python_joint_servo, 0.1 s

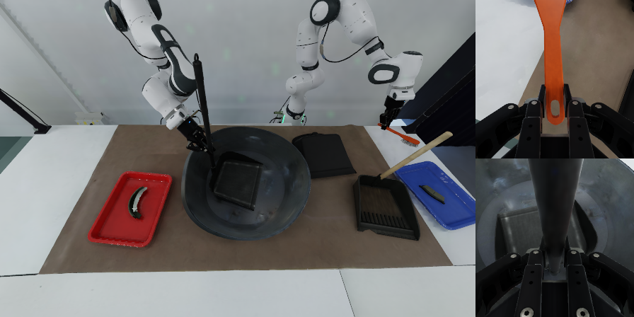R joints 55 -15 -28 -141 63 162 -87, 509 -124 211, 40 65 -65, 86 -52 0, 21. L joints 21 -24 29 -148 1 147 25, 312 793 163, 32 16 -93, 44 -90 0, 24. Camera 977 -40 803, -58 4 -81, 3 100 3
right.servo_j([0.967, -0.254, -0.494, -2.458, 1.107, 2.822, -1.525])
right.gripper.move(0.021)
left.servo_j([0.362, -0.414, 0.500, -2.588, 0.022, 2.562, 0.443])
left.gripper.move(0.024)

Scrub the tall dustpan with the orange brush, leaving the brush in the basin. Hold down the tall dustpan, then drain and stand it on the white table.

right.servo_j([0.967, -0.247, -0.495, -2.457, 1.105, 2.821, -1.523])
right.gripper.move(0.000)
left.servo_j([0.346, -0.585, 0.463, -2.641, 0.049, 2.441, 0.520])
left.gripper.move(0.000)
